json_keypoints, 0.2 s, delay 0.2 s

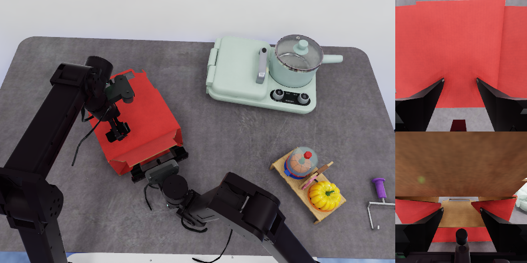R 373 109 79, 90 44 2, 44 -90 2, 86. L 409 192 135, 10 -19 -98, -89 -46 0, 70. Camera 0 2 850, 48 -4 -88, -2 -100 3
{"right": {"points": [265.0, 56.2, 76.9, 349.1, 156.8, 77.8, 395.9, 62.0, 79.9]}, "left": {"points": [397.0, 214.9, 252.6, 369.5, 171.4, 135.3, 449.0, 212.9, 135.6]}}

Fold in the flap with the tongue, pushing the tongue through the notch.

{"right": {"points": [234.9, 41.9, 87.8, 315.4, 145.5, 83.6, 365.7, 52.1, 84.6]}, "left": {"points": [398.2, 218.0, 242.1, 367.4, 180.2, 123.5, 447.2, 222.6, 123.7]}}
